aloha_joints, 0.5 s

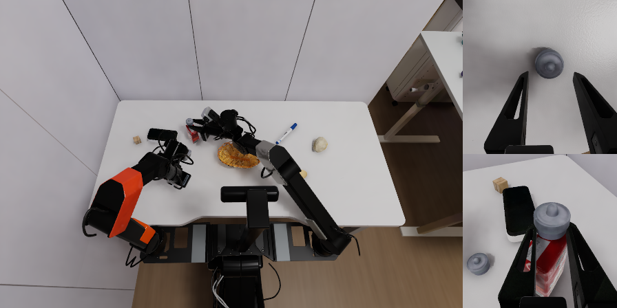R joints 43 152 -114 -28 26 -2, 442 192 106, 35 92 -16, 94 -35 -1, 25. L joints -24 90 -51 36 -1 1, 221 224 48, 23 -12 -97, -44 -90 1, 41. Camera -167 38 937, 49 -1 -87, 0 -100 1
[-0.422, 1.578, -0.888, 0.626, -0.024, 0.021, 0.43, 0.750, 2.652, -1.985, -0.489, 0.458, -0.035, 0.27]

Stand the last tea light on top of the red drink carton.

[-0.422, 1.578, -0.888, 0.627, -0.024, 0.021, 0.44, 0.751, 2.647, -1.903, -0.569, 0.455, -0.035, 0.00]
